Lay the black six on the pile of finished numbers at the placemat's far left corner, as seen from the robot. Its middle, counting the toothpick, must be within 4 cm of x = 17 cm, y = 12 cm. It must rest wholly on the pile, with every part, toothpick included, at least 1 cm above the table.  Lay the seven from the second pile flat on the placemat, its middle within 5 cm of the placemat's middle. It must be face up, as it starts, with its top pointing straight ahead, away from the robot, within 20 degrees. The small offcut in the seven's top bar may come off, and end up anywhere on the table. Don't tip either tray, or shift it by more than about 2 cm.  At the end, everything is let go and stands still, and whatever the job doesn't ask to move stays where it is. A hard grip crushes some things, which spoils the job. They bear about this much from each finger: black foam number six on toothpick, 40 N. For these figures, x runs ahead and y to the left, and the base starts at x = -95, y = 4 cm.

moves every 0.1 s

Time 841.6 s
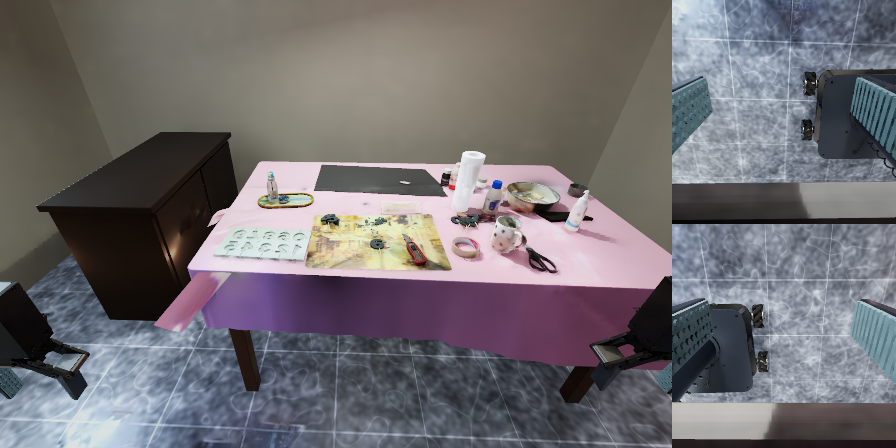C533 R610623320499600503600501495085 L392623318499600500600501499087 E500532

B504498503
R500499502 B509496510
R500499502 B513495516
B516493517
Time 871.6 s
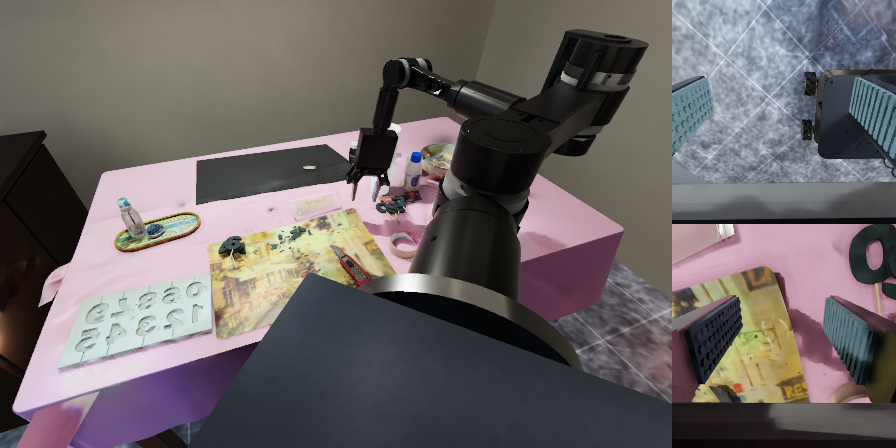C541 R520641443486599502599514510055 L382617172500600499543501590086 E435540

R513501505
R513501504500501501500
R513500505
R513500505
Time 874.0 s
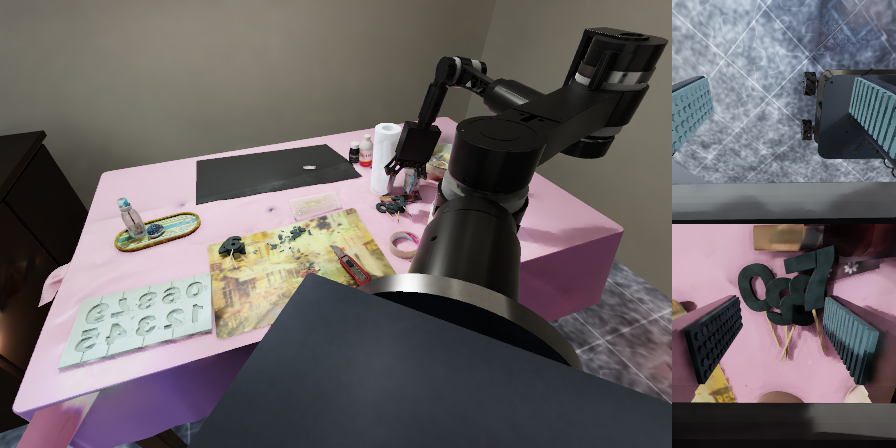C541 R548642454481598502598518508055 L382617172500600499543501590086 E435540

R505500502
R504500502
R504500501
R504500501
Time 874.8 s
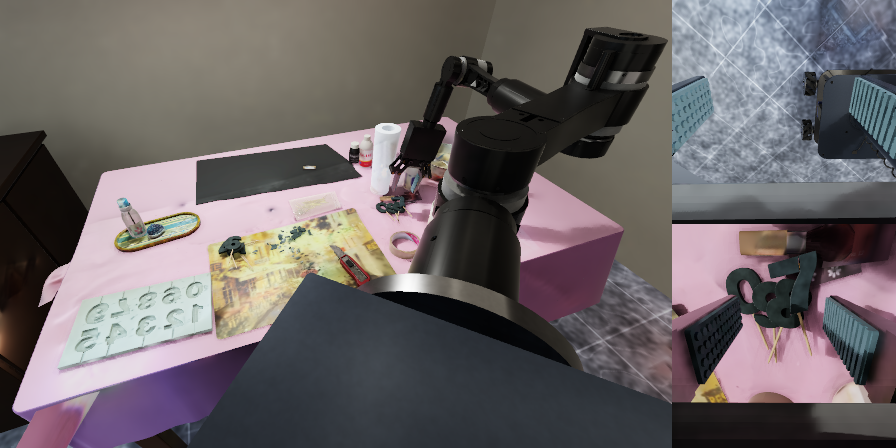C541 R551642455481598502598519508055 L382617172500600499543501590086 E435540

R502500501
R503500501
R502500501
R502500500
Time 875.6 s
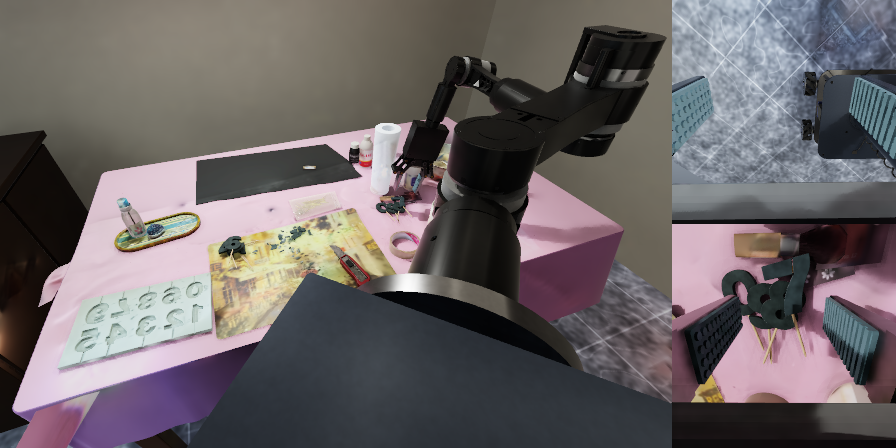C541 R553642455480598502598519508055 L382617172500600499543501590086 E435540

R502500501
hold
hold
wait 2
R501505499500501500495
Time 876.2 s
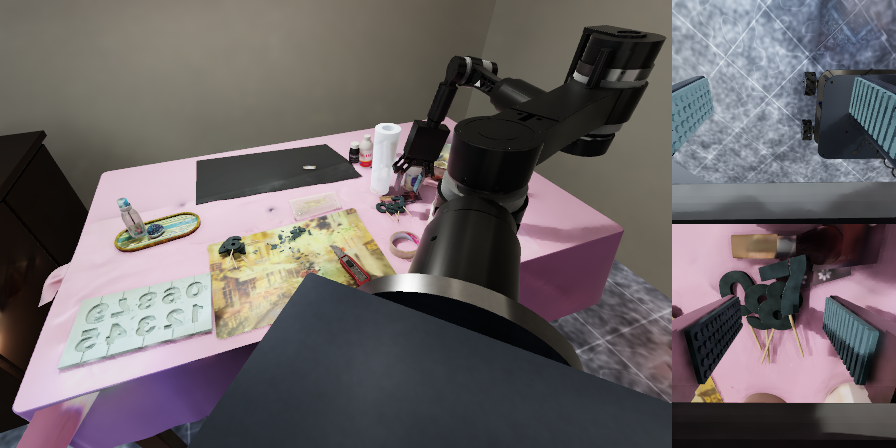C541 R553642455480598502598520507055 L382617172500600499543501590086 E435540

R501510499500501500495
R501511499499501500495
R502509498499501500495
R502508499499500500495
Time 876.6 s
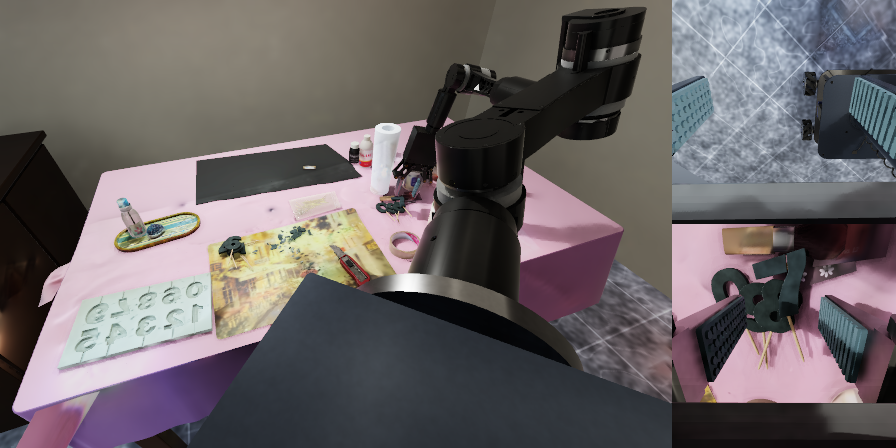C541 R553646455480598501598520506048 L382617172500600499543501590086 E435540

R501508499499500500495
R502506499500501499495
R501505499500501499495
R500505500500500500495
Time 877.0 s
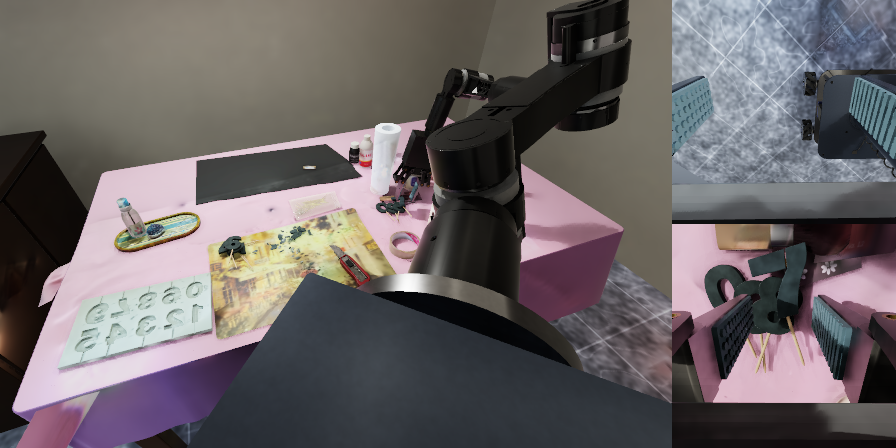C541 R553649454480598501598520506040 L382617172500600499543501590086 E435540

R500505500500500500495
R500504500500500500495
R500504500500500500495
R500504500500500500495
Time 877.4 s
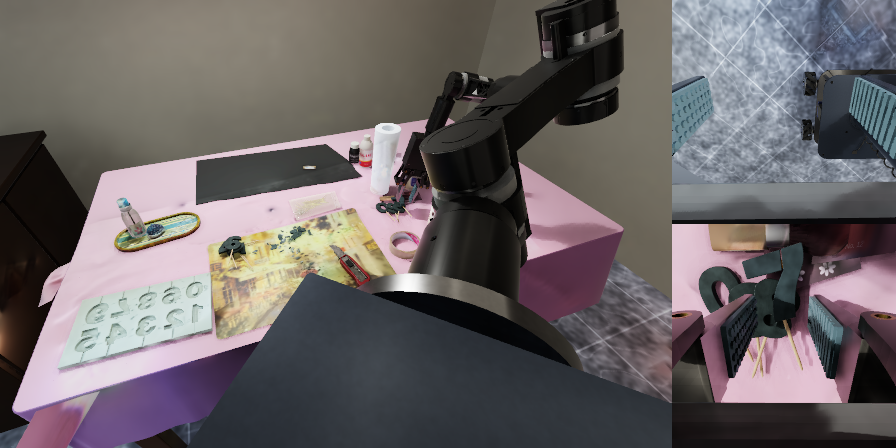C541 R554650455480598501598520506034 L382617172500600499543501590086 E435540

R500504500500500500495
R499503500
R500502500
R500502500
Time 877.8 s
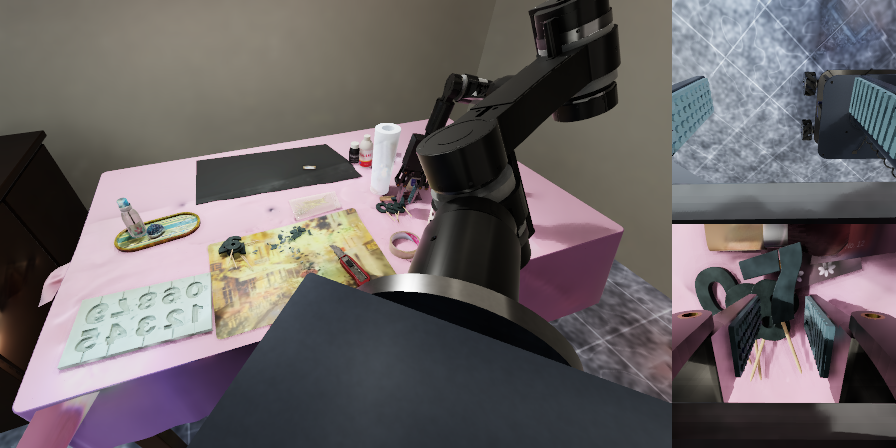C541 R554651455480598501598520505030 L382617172500600499543501590086 E435540

R500503500
R500503500
R500502500
R499502500
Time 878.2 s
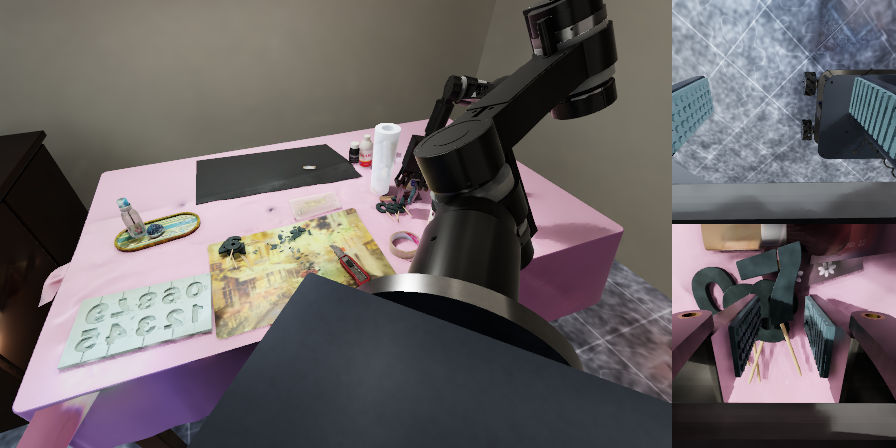C541 R554652455480598501598520505030 L382617172500600499543501590086 E435540

R499502500
R500503500
R500503500
R500502500
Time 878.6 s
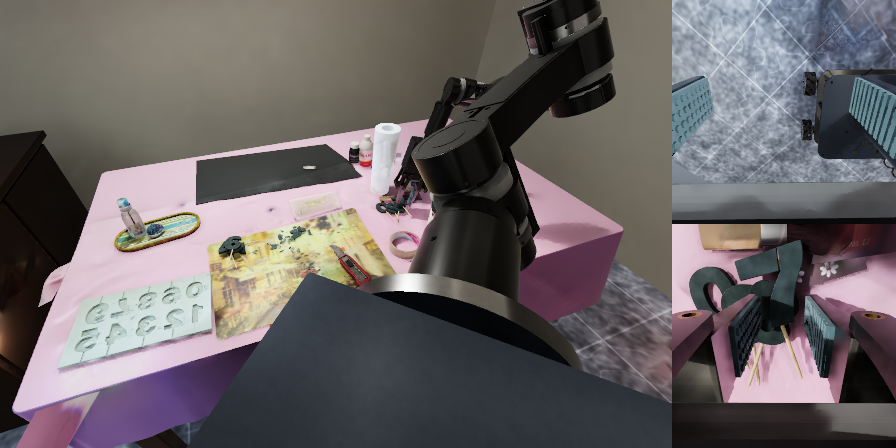C541 R553653455480598501598520505030 L382617172500600499543501590086 E435540

R500502500
hold
hold
hold
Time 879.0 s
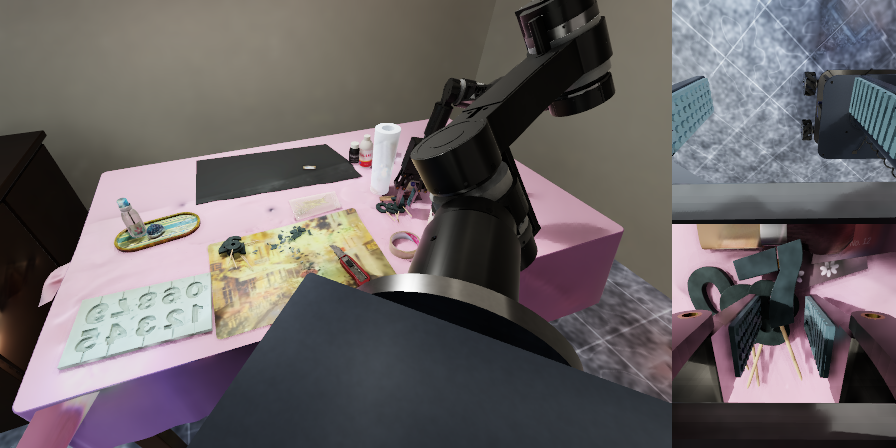C541 R553654455480598501598520505030 L382617172500600499543501590086 E435540

hold
R500500500499500500495
R500500500499500500495
R500500500500500500495
R500500500500500500495
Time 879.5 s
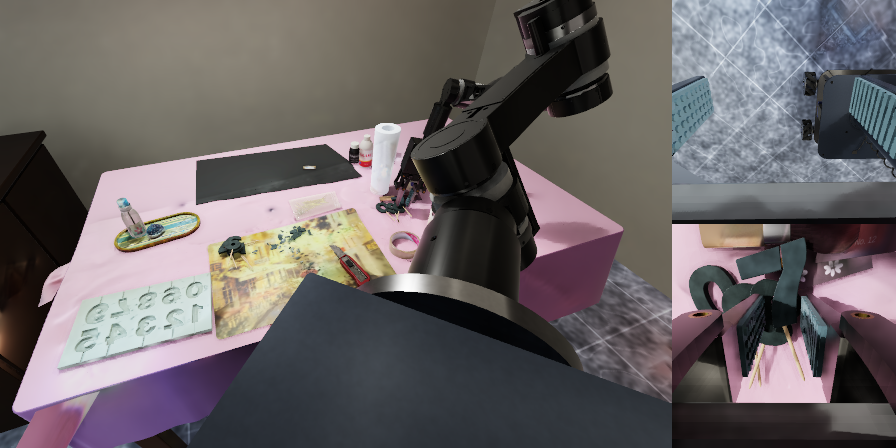C541 R553654454480598501598520506024 L382617172500600499543501590086 E435540

R500500501500500500495
R500500500500501500495
R500500500500500500495
R500500500500500500495
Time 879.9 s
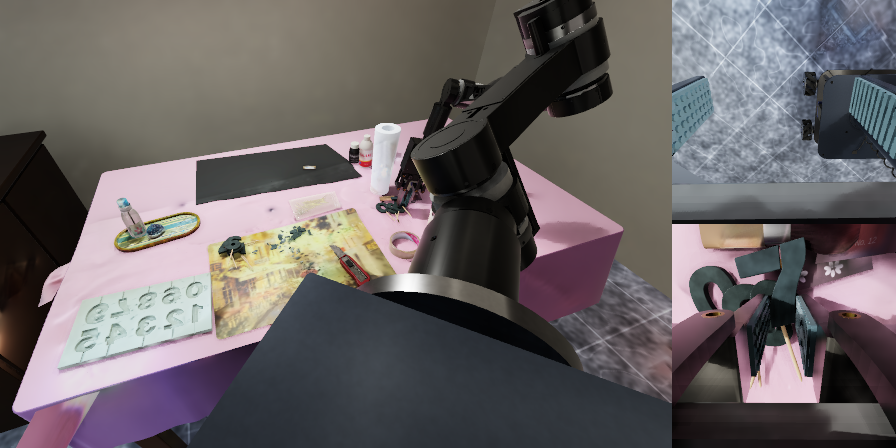C541 R553654455480598501598520506017 L382617172500600499543501590086 E435540

R500500500500500500495
R500500500500500500495
R500500500500500500495
R499494500500500500507
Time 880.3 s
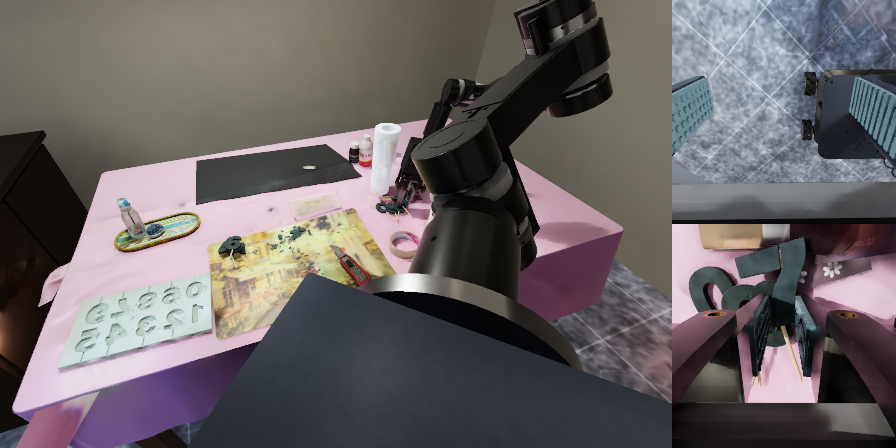C541 R553654455480598501598520506017 L382617172500600499543501590086 E435540

R499488499
R498486500
R498485500
R497485500
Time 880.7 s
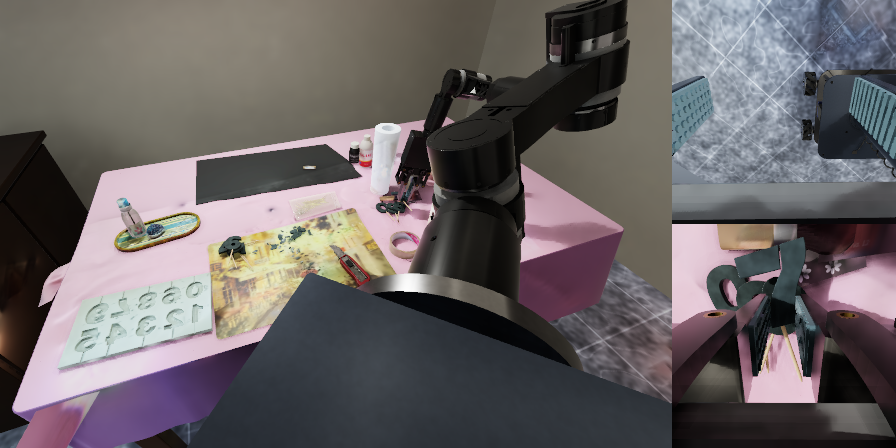C541 R552648454480598501598520506017 L382617172500600499543501590086 E435540

R497486500
R497486500
R498486499
R498491500
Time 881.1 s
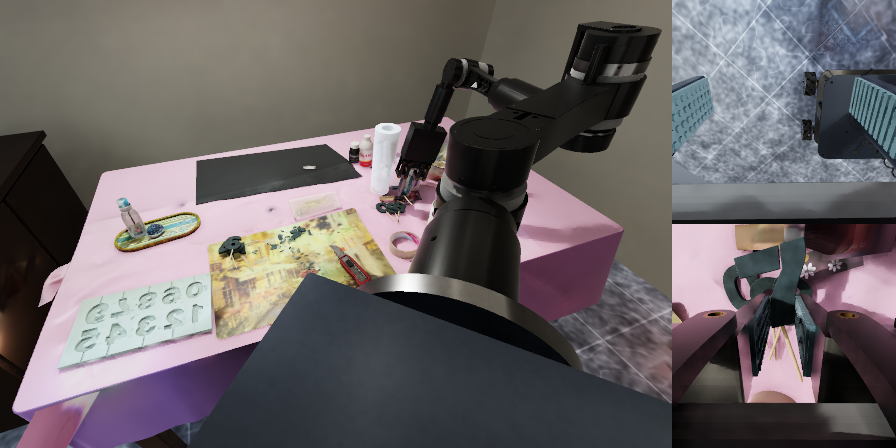C541 R552643454480598501598520506017 L382617172500600499543501590086 E435540

R499496501
hold
hold
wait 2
R495501499
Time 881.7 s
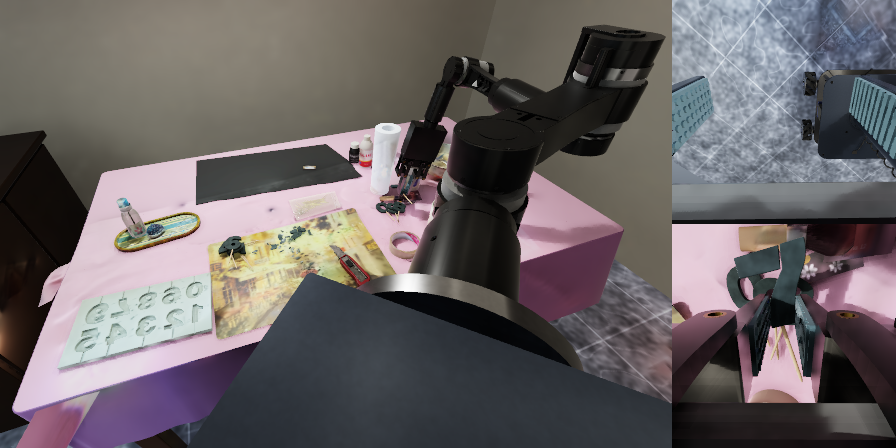C541 R551642454480598501598520506017 L382617172500600499543501590086 E435540

R483502495499500499500
R469503490498499498500
R455503486497498498500
R443504479497497497500
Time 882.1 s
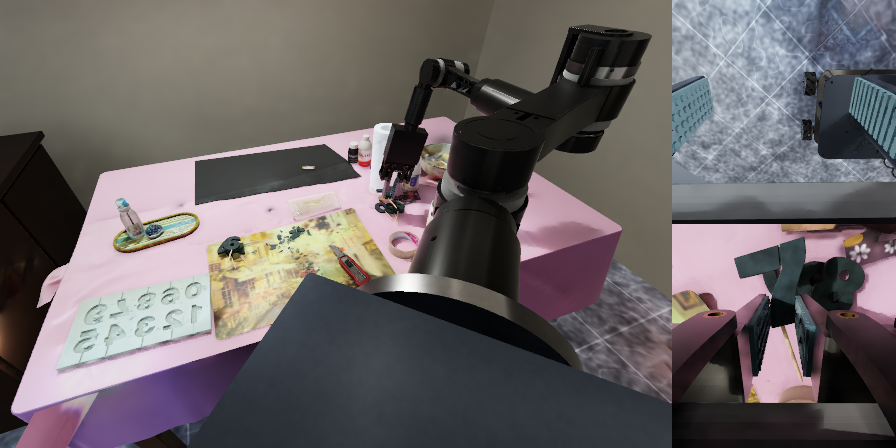C541 R536643449483599497598517505017 L382617172500600499543501590086 E435540

R436504472497497496500
R432504465497497496500
R431503459498496495500
R433502453499496495500
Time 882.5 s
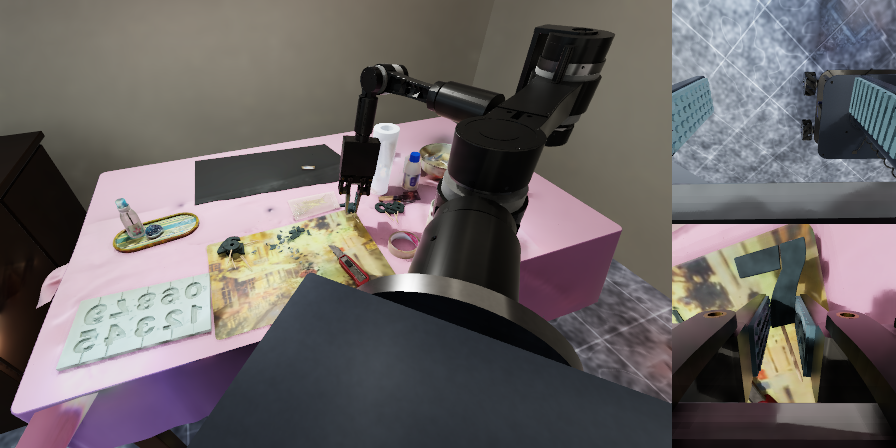C541 R507645433490599493599511507017 L382617172500600499543501590086 E435540

R438502449501496495500
R444501446502496495500
R451500445502496496500
R459500447503497497500
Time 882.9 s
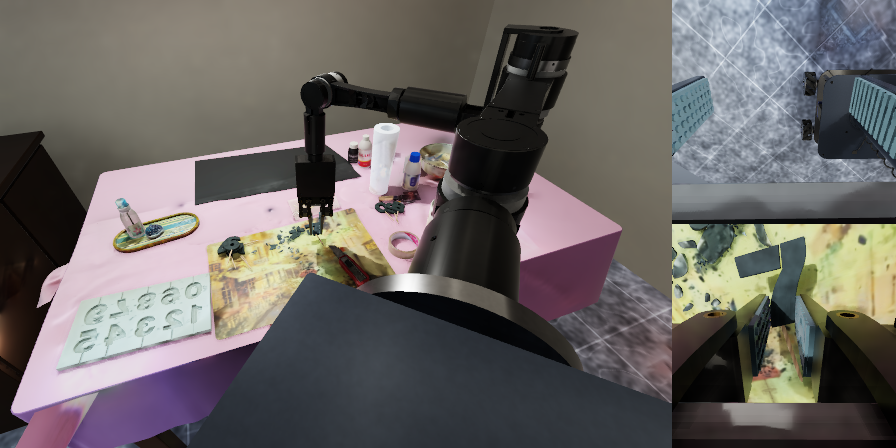C541 R484645410497600495599504511017 L382617172500600499543501590086 E435540

R466500451503497497500
R474499456503497498500
R480499464503498499500
R487499474
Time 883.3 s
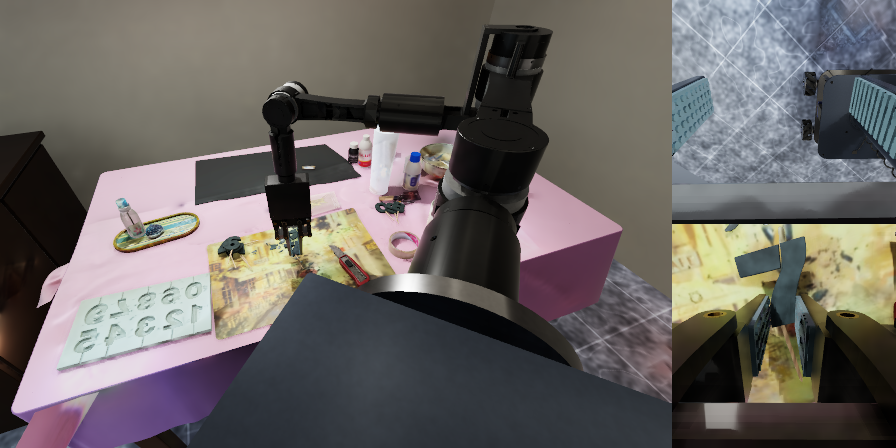C541 R473645392500600499599500513017 L382617172500600499543501590086 E435540

R493499485501499499500
R498499495
R499500499
hold
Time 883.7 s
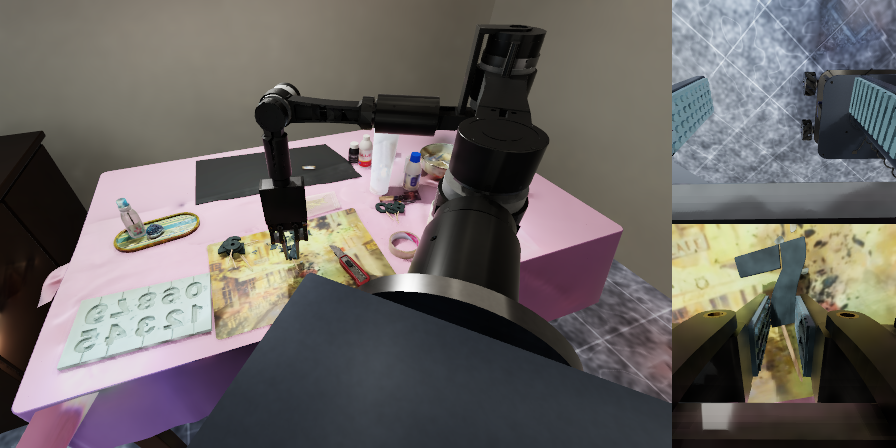C541 R472645389501600500599499514017 L382617172500600499543501590086 E435540

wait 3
R500505500501499501500
R500509500
R500509500500499501500
R500508500500499502500
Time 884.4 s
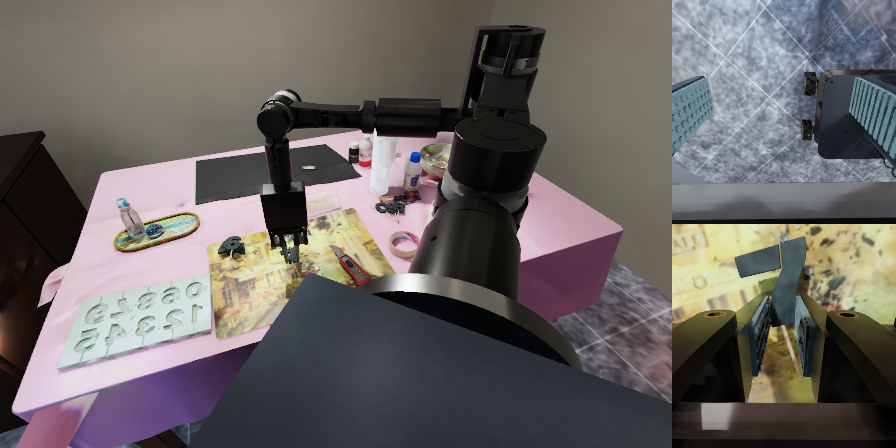C541 R472648389499600501599501515017 L382617172500600499543501590086 E435540

R500508500
R500508500500499501500
R500506499
R501505500
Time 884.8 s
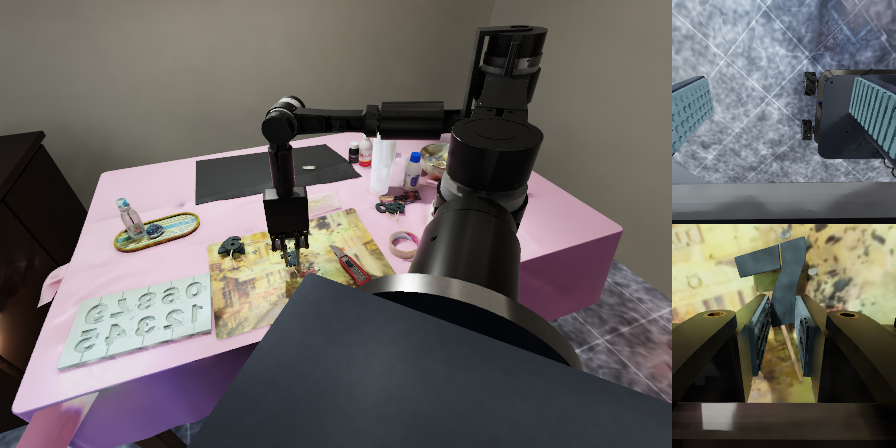C541 R472651389497600501599502516017 L382617172500600499543501590086 E435540

R500505500
R500505500
R500504500
R500504500
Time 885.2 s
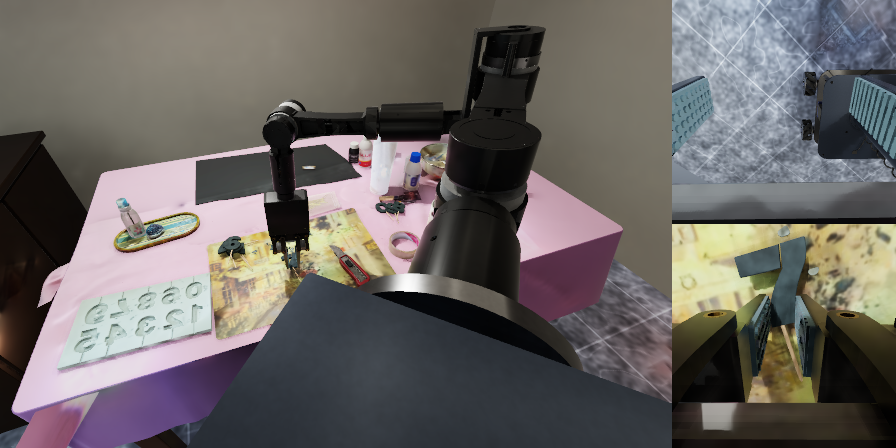C541 R472653389497600501599502516017 L382617172500600499543501590086 E435540

R500503500
R500503500
R500503500
R500503500501499500500
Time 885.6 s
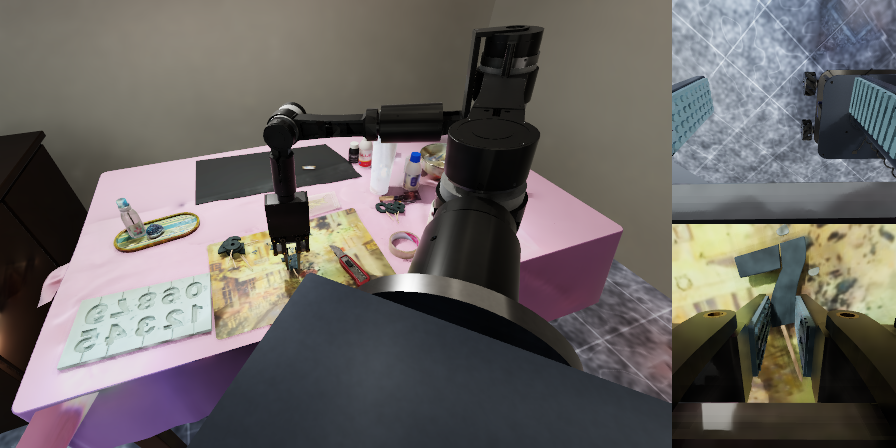C541 R472654389497600501599502516017 L382617172500600499543501590086 E435540

R500503500
R500502500
R500502500
R500503500
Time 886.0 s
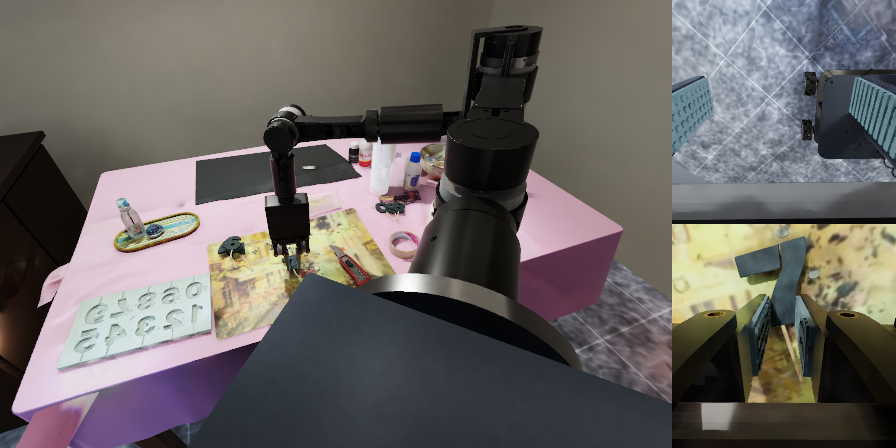C541 R472655389497600502599502517017 L382617172500600499543501590086 E435540

R500503500
R500502500
R500502500
R500502500
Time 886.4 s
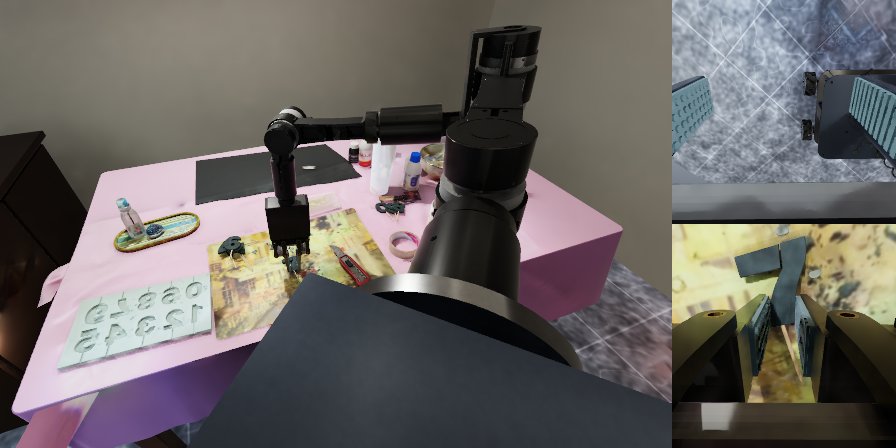C541 R472656389497600502599502517017 L382617172500600499543501590086 E435540

R499502500
R500502500
hold
hold
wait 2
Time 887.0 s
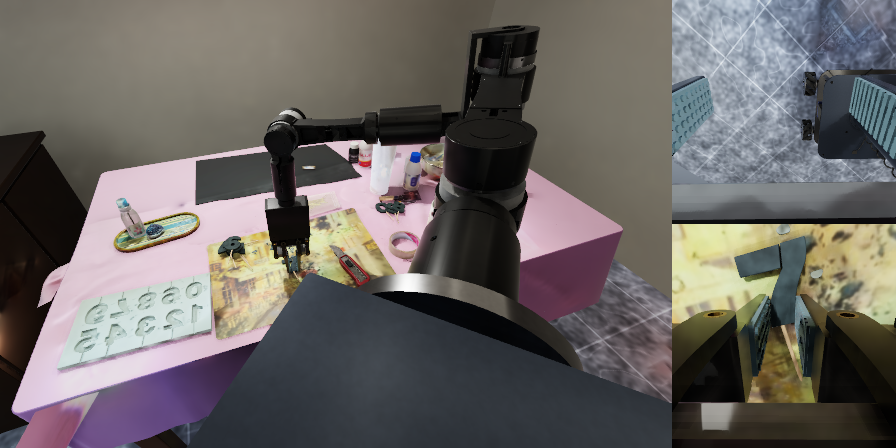C541 R472657389497600502599502517017 L382617172500600499543501590086 E435540

R500500500500500500517
R500500500500500501517
R500500500500500500513
hold
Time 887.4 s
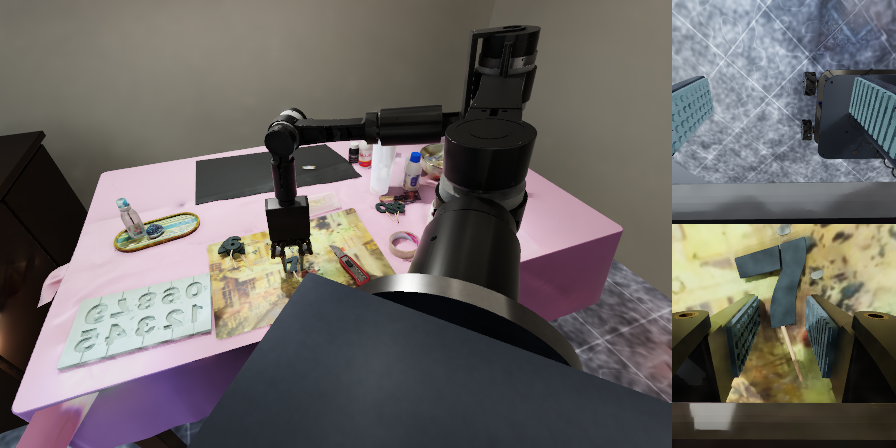C541 R472657389497600502599503517032 L382617172500600499543501590086 E435540

hold
hold
hold
R499494501500500500540
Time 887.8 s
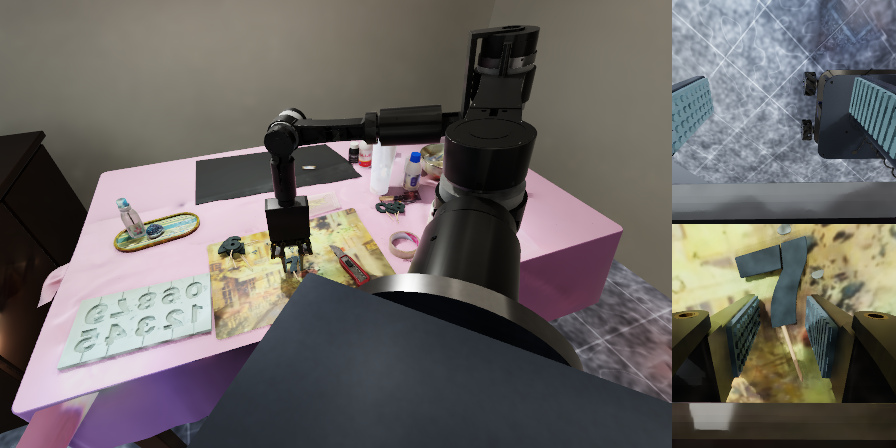C541 R472656389497600502598502517037 L382617172500600499543501590086 E435540

R499488501500500500540
R499486502500500501537
R499486502500500501518
R499486502500500500507
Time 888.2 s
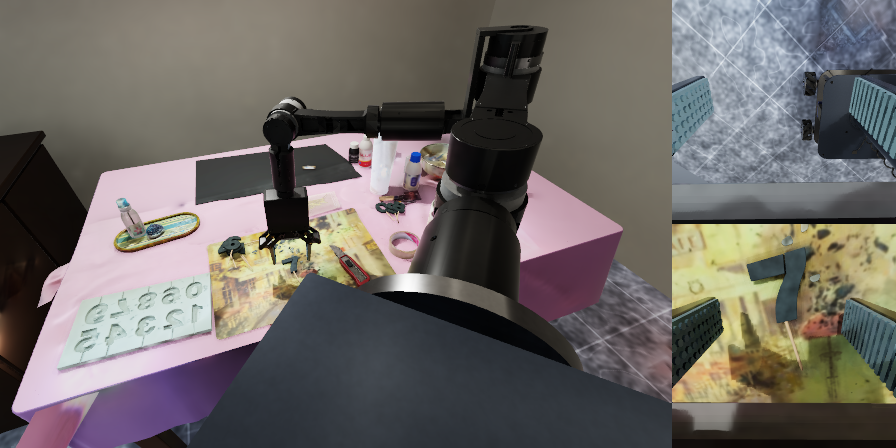C541 R471651390497600502598503517077 L382617172500600499543501590086 E435540

R499486502
R499486502
R499486502
R499491502
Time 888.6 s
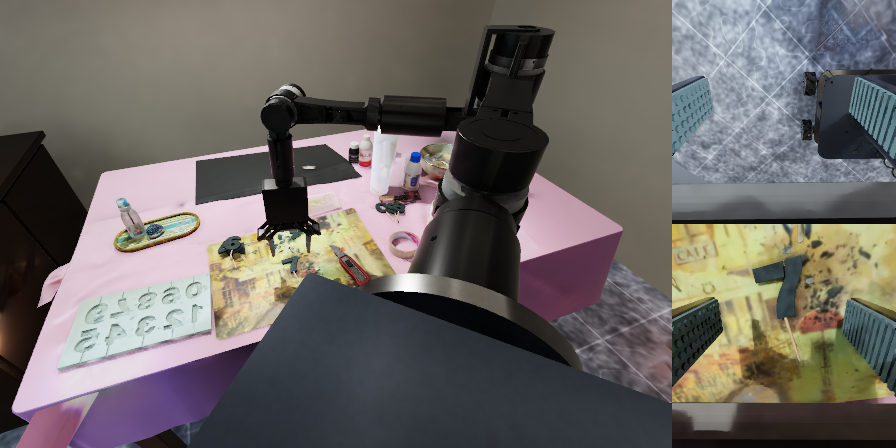C541 R471645391497600502599503517077 L382617172500600499543501590086 E435540

R499491502
R499488502
R499486502
R499486502
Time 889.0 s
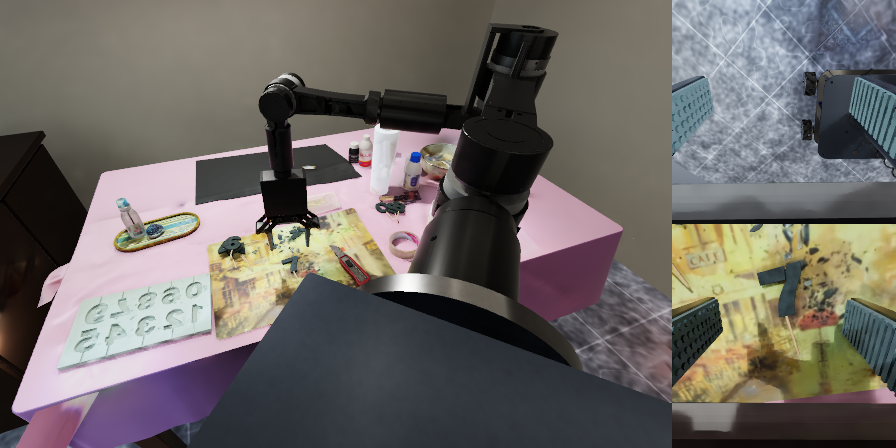C541 R471640392497600502599503517077 L382617172500600499543501590086 E435540

R498486501
R498486502
R499486502
R499486502
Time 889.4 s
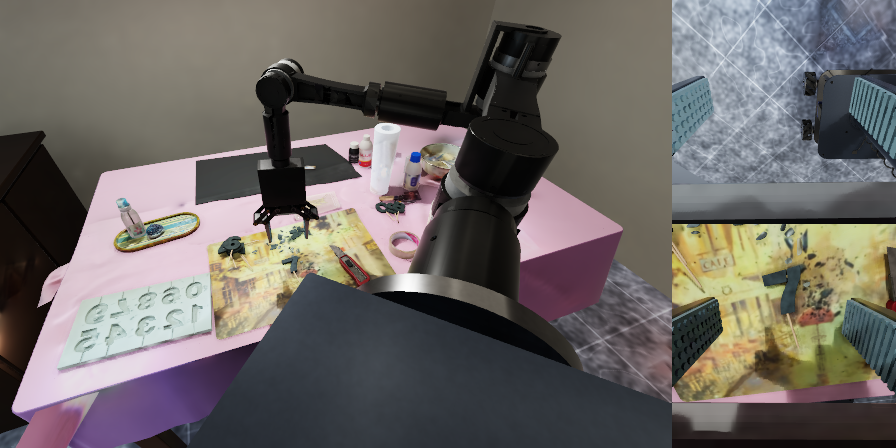C541 R470634393497600502599503517077 L382617172500600499543501590086 E435540

R499491501
R499497500
hold
hold
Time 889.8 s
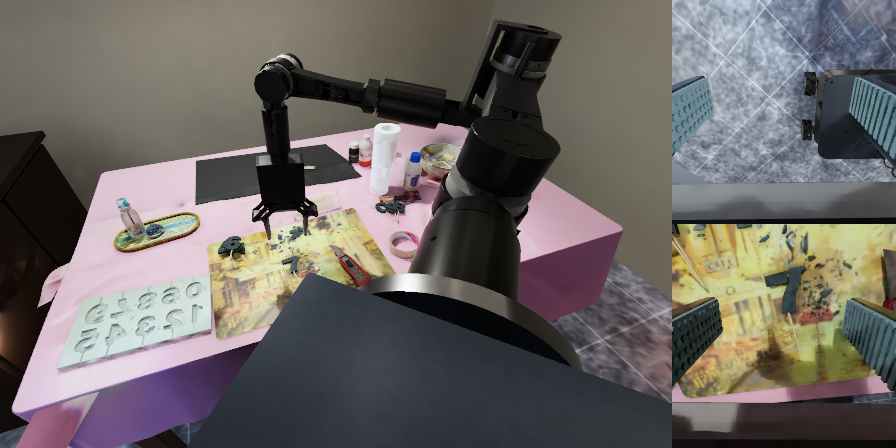C541 R470633393497600502598503517077 L382617172500600499543501590086 E435540

hold
hold
hold
hold
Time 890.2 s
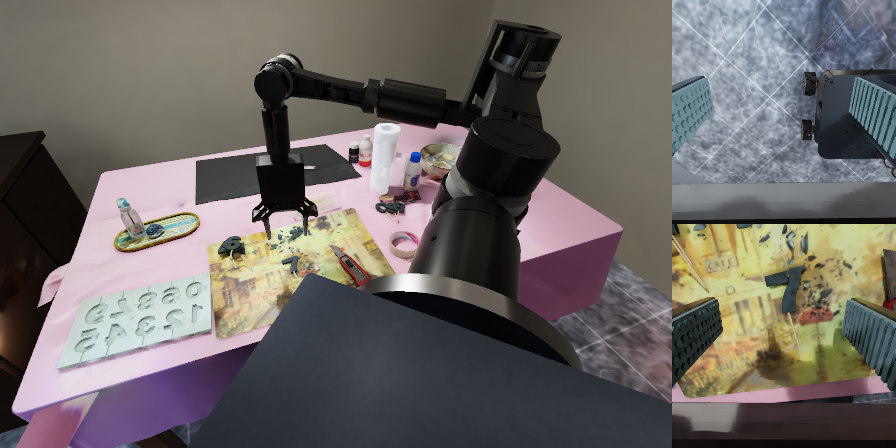C541 R470633393497600502598503517077 L382617172500600499543501590086 E435540

hold
hold
hold
hold
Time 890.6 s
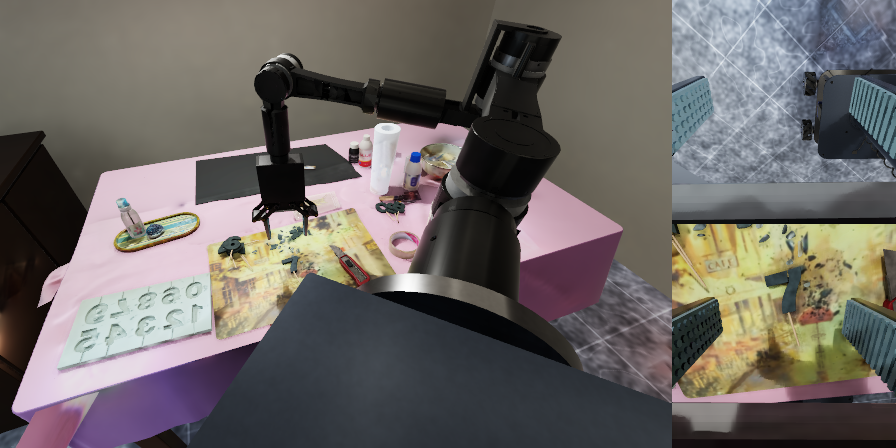C541 R470633393497600502598503517077 L382617172500600499543501590086 E435540

hold
hold
hold
hold
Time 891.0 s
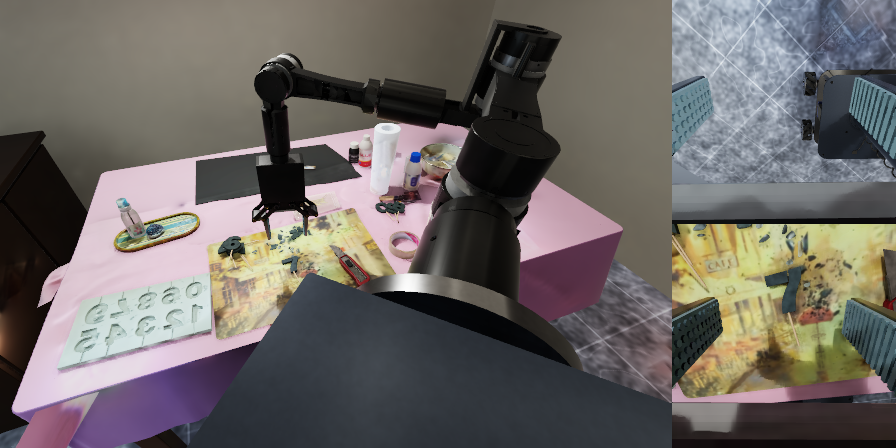C541 R470633393497600502598503517077 L382617172500600499543501590086 E435540

done
